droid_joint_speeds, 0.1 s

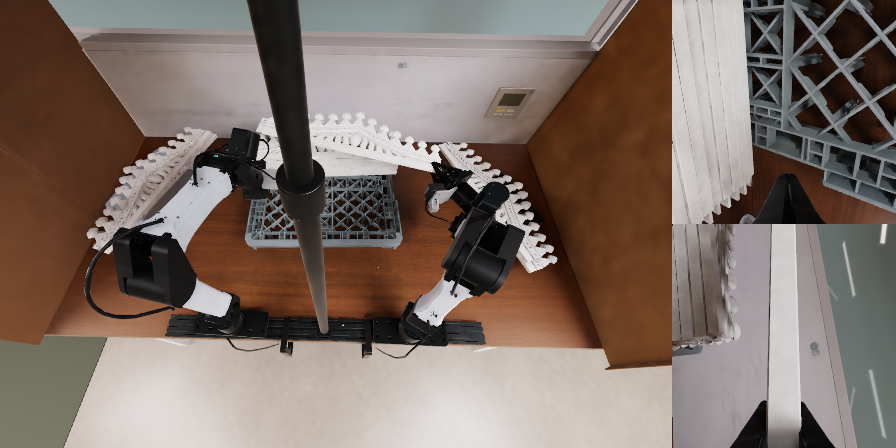R joints -30 99 42 65 -67 -75, 410 -303 253, 79 60 6, 3 -13 99, 12. L joints -10 84 70 -45 -2 76, 365 184 202, 51 -7 -86, -86 -8 -51, 0. Camera -145 -47 863, 50 2 -86, 5 -100 0

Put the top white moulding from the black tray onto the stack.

[0.35, 0.21, 0.30, -0.20, 0.03, -0.16, 1.00, 0.00, 0.00, 0.00, 0.00, 0.00, 0.00, 1.00]
